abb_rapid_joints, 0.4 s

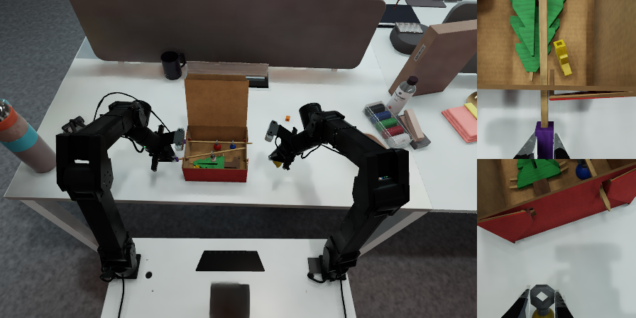R joints 12 97 69 -46 -36 -54, 324 -133 100, 8 63 -77, 95 -29 -14, 18. L joints -3 104 75 -57 30 88, 334 198 66, 1 -50 -87, -100 0 -1, 11. Camera -182 -1 871, 54 -2 -84, 0 -100 3
T_ROB_R: MoveAbsJ [11.7,97.2,68.7,-46.3,-35.8,-54.4], vmax, fine, tool0;
T_ROB_R: g_MoveTo 17.5;
T_ROB_L: MoveAbsJ [-2.6,103.8,74.9,-57.4,30.1,87.5], vmax, fine, tool0;
T_ROB_L: g_MoveTo 10.9;

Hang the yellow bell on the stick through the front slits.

T_ROB_R: MoveAbsJ [8.7,97.9,65.7,-38.5,-55.1,-61.7], vmax, fine, tool0;
T_ROB_R: g_MoveTo 11.7;
T_ROB_L: g_MoveTo 0.0;
